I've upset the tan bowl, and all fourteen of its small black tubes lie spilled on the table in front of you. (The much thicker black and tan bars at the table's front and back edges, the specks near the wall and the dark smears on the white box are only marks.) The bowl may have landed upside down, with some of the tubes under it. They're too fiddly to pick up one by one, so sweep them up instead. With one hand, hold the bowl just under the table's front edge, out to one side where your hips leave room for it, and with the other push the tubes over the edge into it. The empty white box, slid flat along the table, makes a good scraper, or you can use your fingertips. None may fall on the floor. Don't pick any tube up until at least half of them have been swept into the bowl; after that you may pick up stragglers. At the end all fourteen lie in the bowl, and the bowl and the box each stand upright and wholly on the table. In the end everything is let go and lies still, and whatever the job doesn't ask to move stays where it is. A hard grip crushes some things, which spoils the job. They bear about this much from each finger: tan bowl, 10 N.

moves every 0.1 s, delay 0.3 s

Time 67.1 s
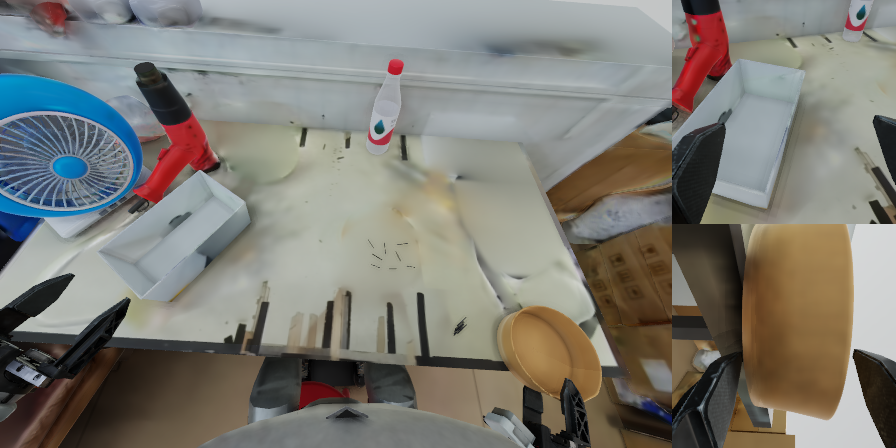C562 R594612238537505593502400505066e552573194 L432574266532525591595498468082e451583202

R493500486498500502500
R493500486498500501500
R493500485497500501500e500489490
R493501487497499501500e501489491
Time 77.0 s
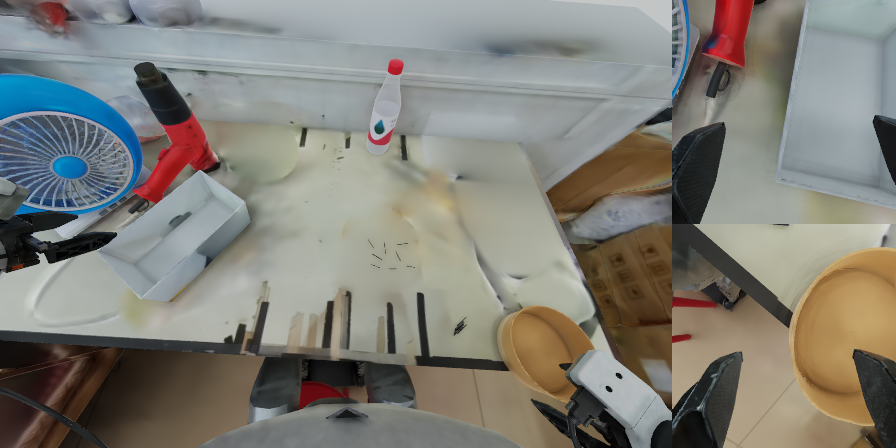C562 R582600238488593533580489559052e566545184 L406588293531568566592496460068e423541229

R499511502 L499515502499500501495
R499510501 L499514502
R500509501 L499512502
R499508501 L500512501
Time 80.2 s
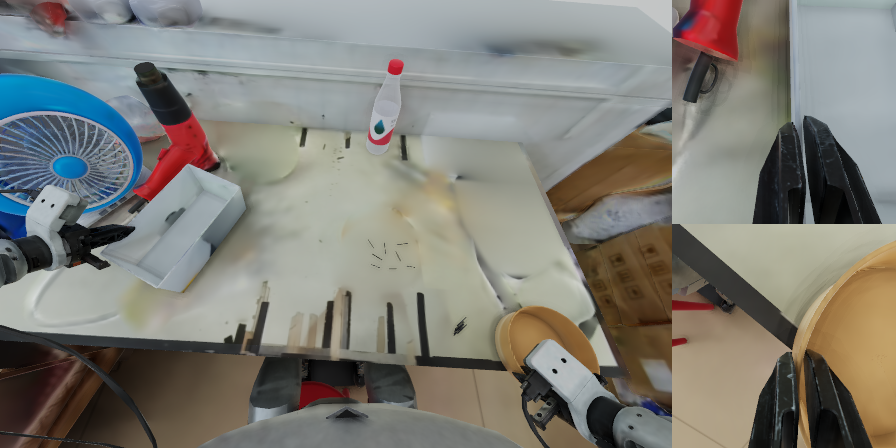C562 R581613241488594533580489560004e568552187 L407602299531568566592497461002e425553237

L500502499
L500502499
L500502499
R499495497 L506502499500499502498
R499490493500499500500 L512501499501499504498
R498486491500498500500 L518501500501499505498
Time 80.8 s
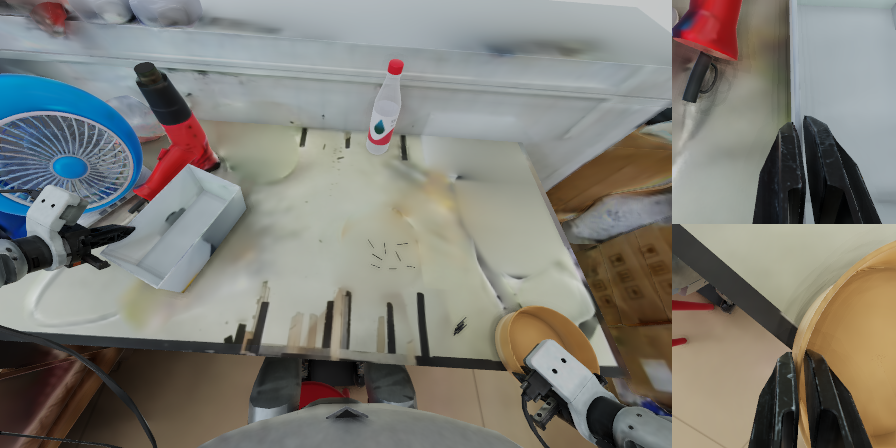C562 R581613241488594533580489560004e568551187 L408602299531568566592497460002e424552236

R497484495501496500500 L520501502501499504498
R496486494502496501500 L522500503
R496488491502495501500 L522500502502499500497
R496490489502495501500 L520500501
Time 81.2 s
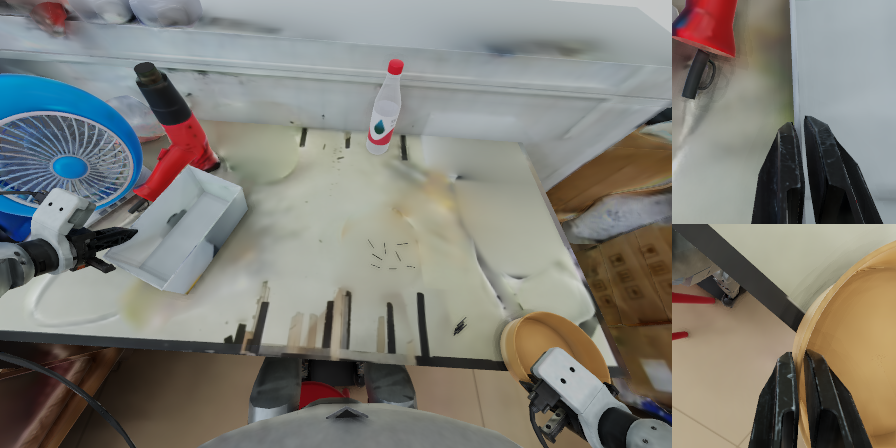C562 R582610237489594531579489561004e566549185 L410602297524570567592504462003e423548232

R497493488501495501500 L520499501501499500497
R498495486501495501500 L520499501
R498497484501494501500 L520499500
R498497483501493500500 L519499501
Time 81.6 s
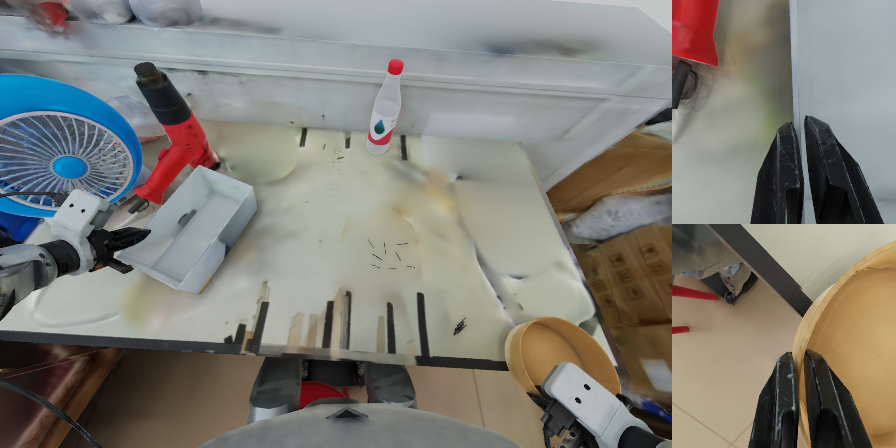C562 R581607233487594532575489565004e564545183 L416602298522570568593507463003e422545229

R499497483500493500500 L520498501501499499497
R499497483500493500500 L520498501
R499497482500494500500 L519498501501498499497
R499498485500495500500 L516497501
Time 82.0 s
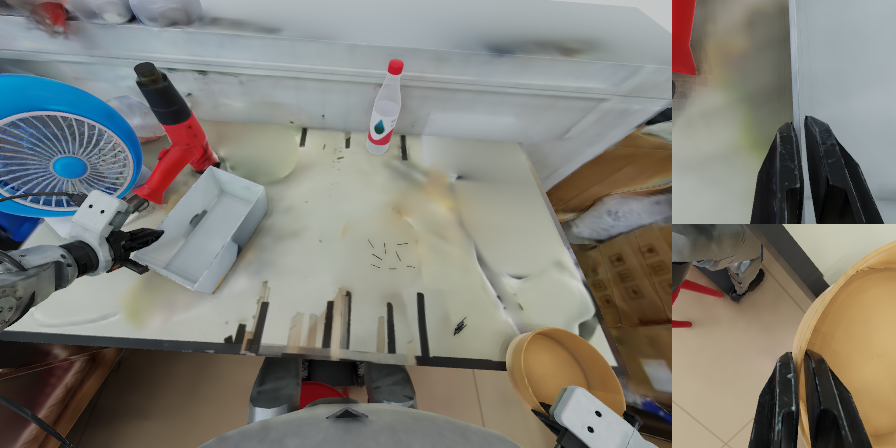C562 R580606228483593531570489570004e562543181 L422602297521570568593508463003e422542228

R499498485500495500500 L516498501
R499498483500495500500 L516498501
R499498481499494500500 L518497502
R500497481499494500500 L519497501501499500497
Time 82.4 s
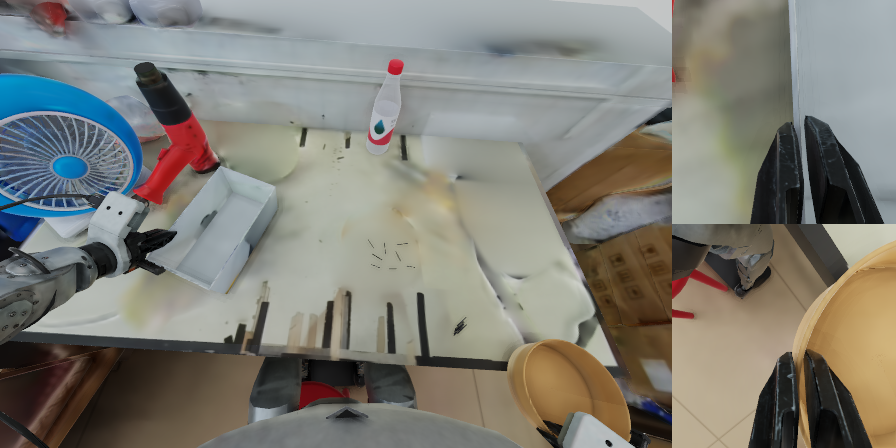C562 R579606223481593531565488575004e560542180 L428602297521570568593508464003e422541228

R500497481500494500500 L519497501
R500497480500494499500 L519497501500498500497
R499498480500494499500 L518497502
R500497483500495500500 L516497502
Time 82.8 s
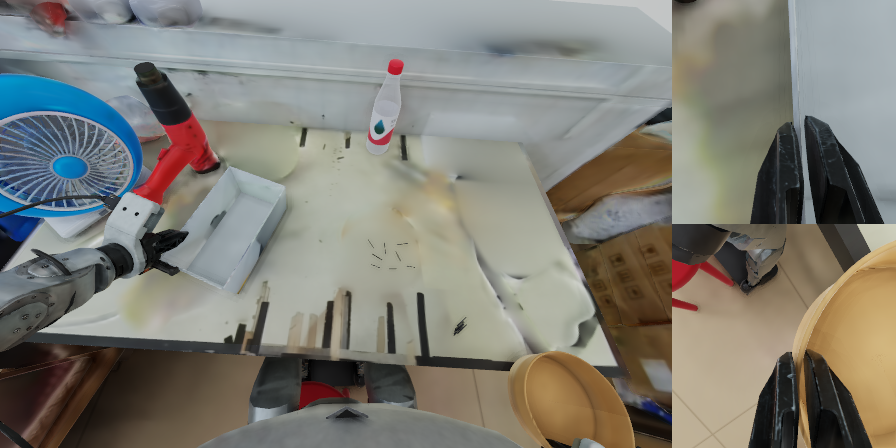C562 R579606217479593529559489580004e559541180 L434602297520570569593508465003e422541228

R500498484500495500500 L516497502
R499499482499495500500 L517497502
R499500481499494499500 L519497502
R499500485500496500500 L516497502501499499497
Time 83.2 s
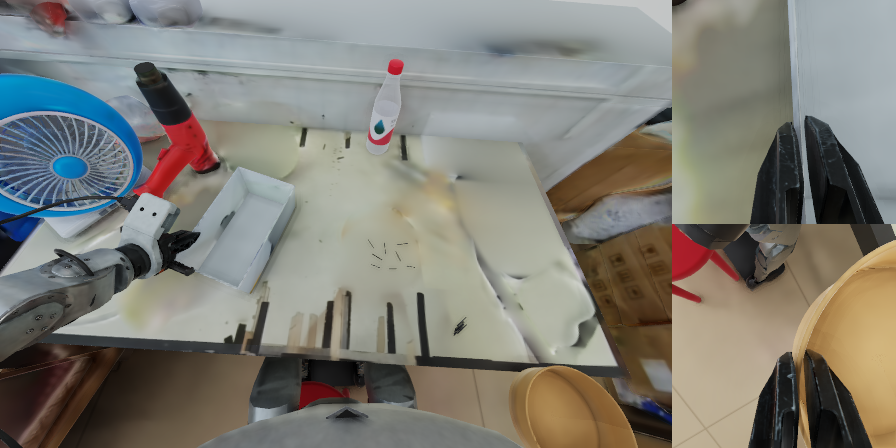C562 R578606212477593528553488584004e559540179 L439602297518571568594509466003e422541228

R497503487500496500500 L516497501
R496505488500495500500 L517497501
R496505489500496500500 L516497501
R495507492500497500500 L516497501
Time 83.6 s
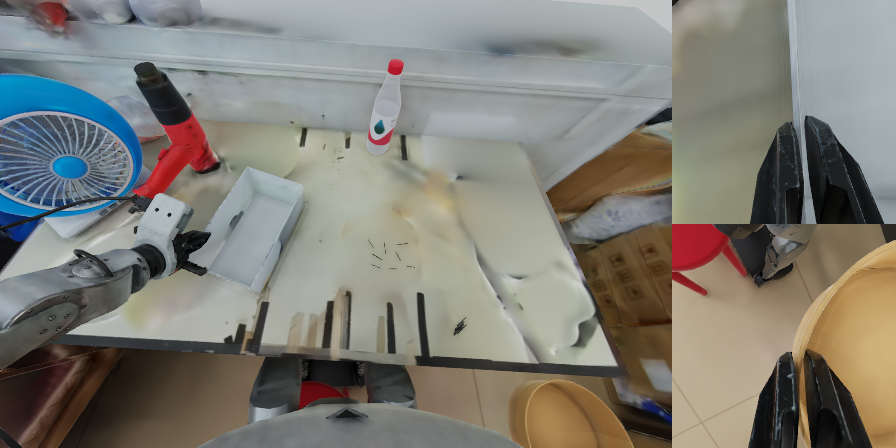C562 R578607207475593526548489587004e558541179 L443602297517571569594509467004e422542229

R494510494500497500500 L517497501
R493512494499497500500 L520497501501499499497
R494508494 L516497501
R493509495499498500500 L516497501
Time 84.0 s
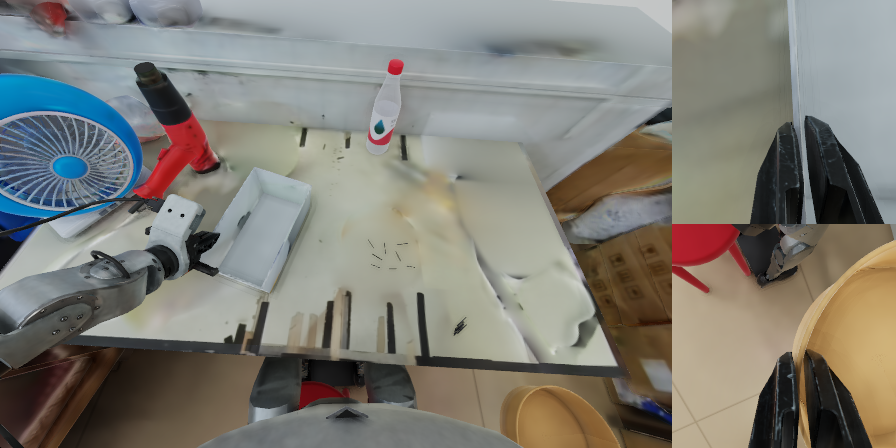C562 R576611205474593525543488590004e558544179 L448602297517570569594509467003e423544230

R493510496500497500500 L516497501
R492513497 L519497501
R491513495499497500500 L519497500
R491513495 L519497500
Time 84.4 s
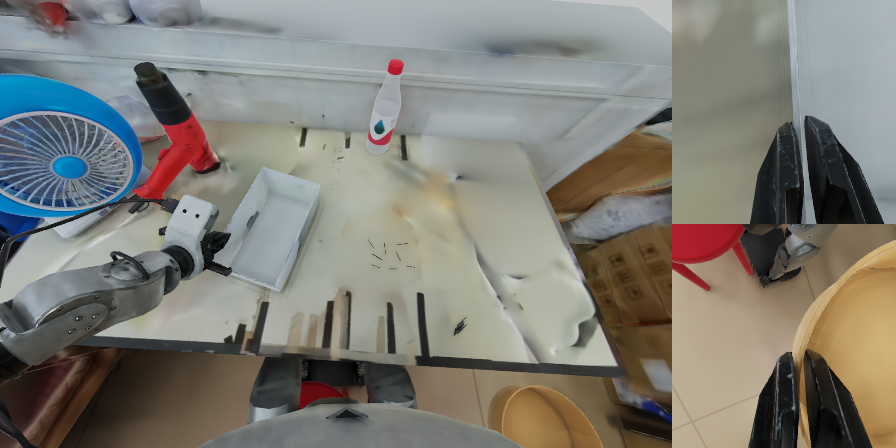C562 R574615204474593524539488591004e557547180 L453602297517570569595508469003e423547231

R491513496499497500500 L519497500
R491513496499497501500 L520497500
R493510496 L516497500
R492510495499498501500 L516497499
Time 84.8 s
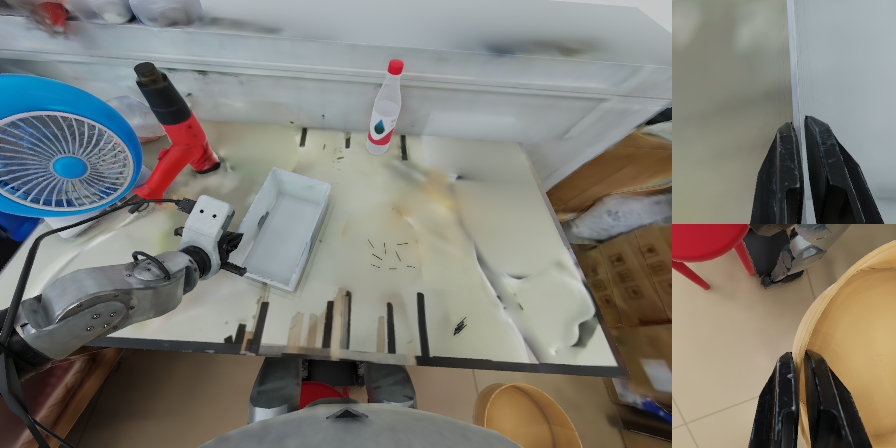C562 R571620204473594523536488592004e555551180 L459602297517570569595508469003e424550233

R491512496499498500500 L517497500
R491513496499497500500 L519497499
R491512496499497501500 L518497499
R492511496 L517497499
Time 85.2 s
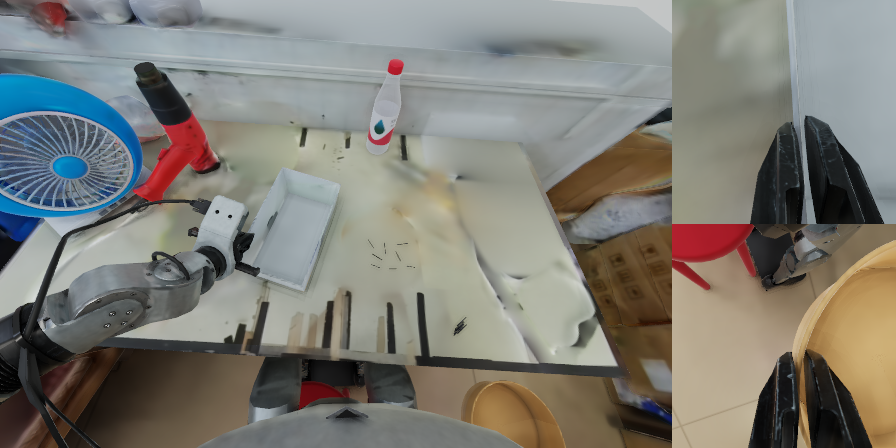C562 R568625204472594522533488593004e555554181 L465602297517570569595508469003e425554236

R492510496499498501500 L516497499
R492510496 L514497499
R492509496499498501500 L513497499
R493508496 L512497500
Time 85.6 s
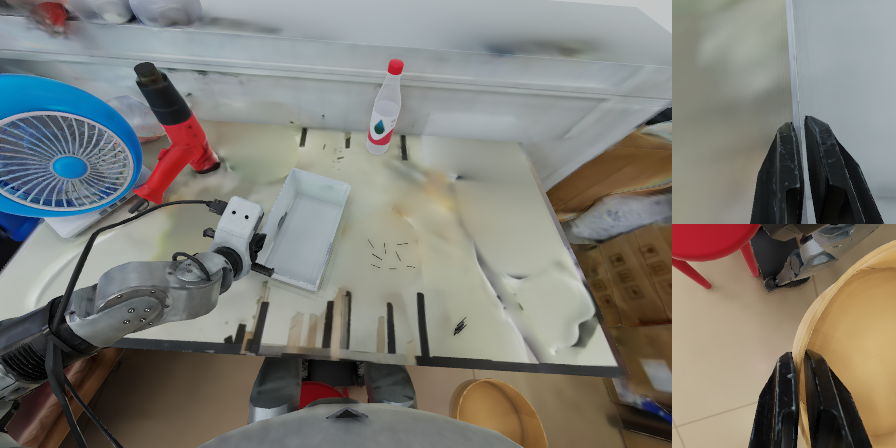C562 R566629204472594521530488595004e554557182 L470602297517570569595508469003e427557239

R494506496 L511497500
R494505497499499501500 L511496500
R494504499 L510497499
R495504500 L509497499
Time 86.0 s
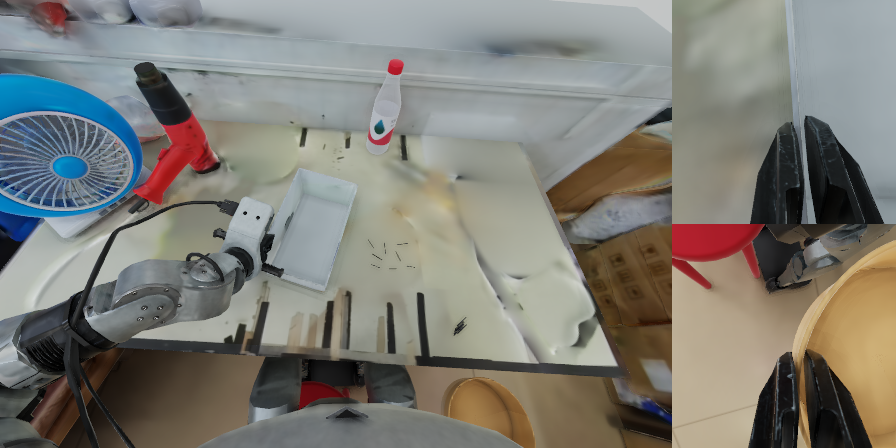C562 R565632204471594521528488595004e553559183 L473602297517570569595508469003e428560241

R496504500500499500500 L509496500
R496503500 L509496499
R496502499 L508497499
R496501501 L507497500
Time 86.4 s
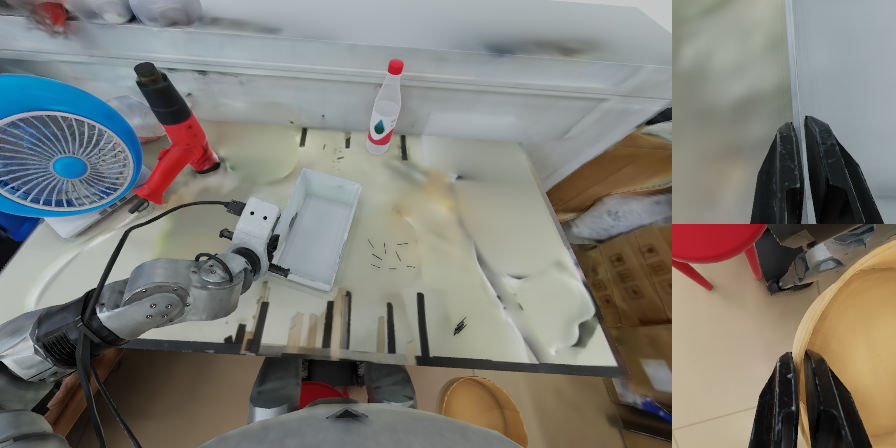C562 R563634204471594520527488595004e553560183 L476602297516570570595509469003e430561242

R497500503 L508496500
R497500504 L508496500
R497500504 L508497500
R496500505 L509497500
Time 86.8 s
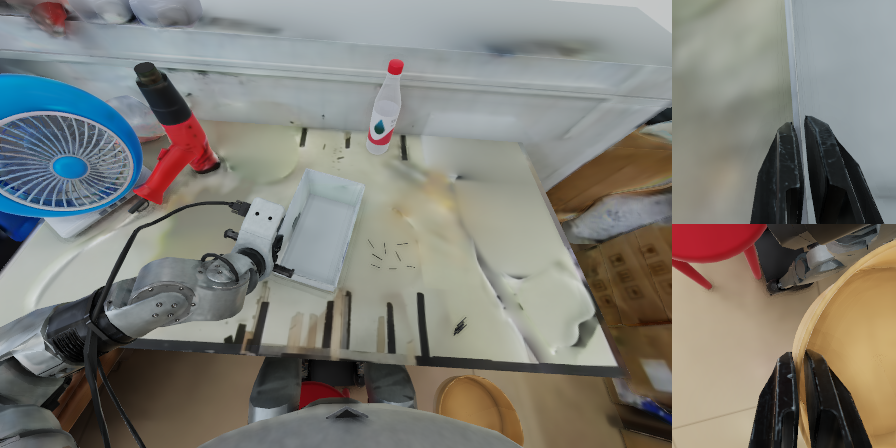C562 R563635205471594519526488596004e552561184 L477602297517570569595508469003e430562243

R497499506 L509496500
R497499506 L508496500
R497499506 L506497500
R497499504 L505497501
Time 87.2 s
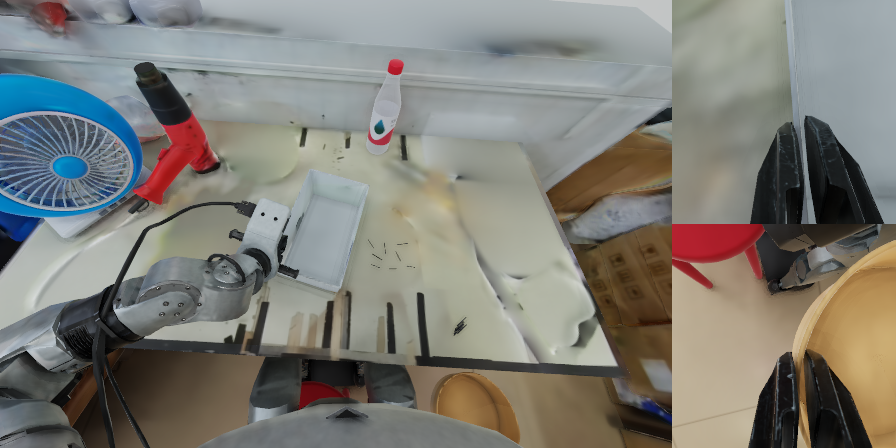C562 R562636206471594518526489596004e552562184 L479602296517570569595508469003e432563244

R498498503 L504497501
R498498501 L503496501
R498498501 L502496501
R498498501 L503496501
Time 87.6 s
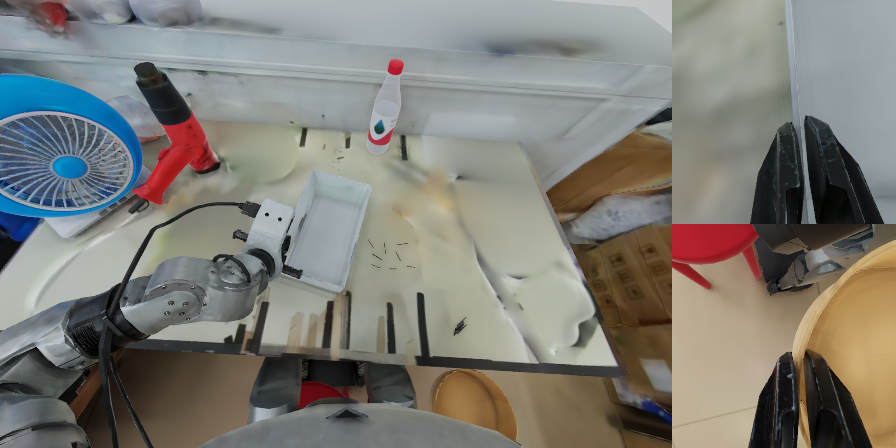C562 R562636207471594518526489596004e552562184 L480602296517570569595508469003e432564245

R498498501 L502497500
R498498501 L502497500
L502497501
L501498501
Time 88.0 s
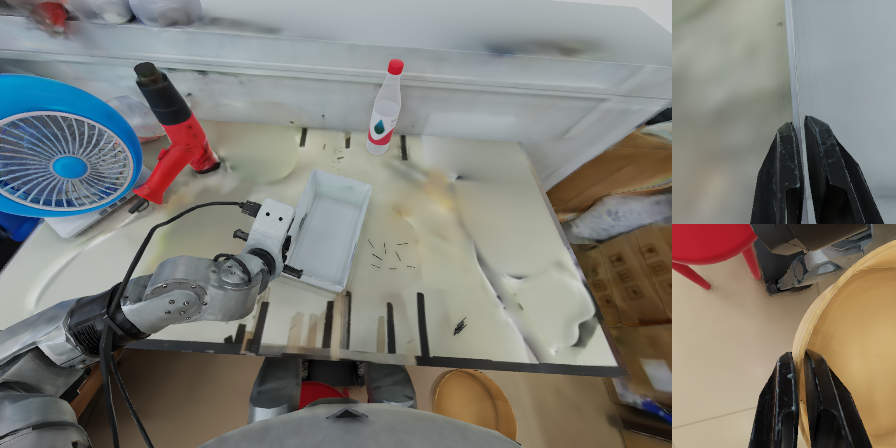C562 R562636207471594519526488596004e552562184 L481602296517570569595509469003e432564245

L501498501
L501498501
L501498501
hold
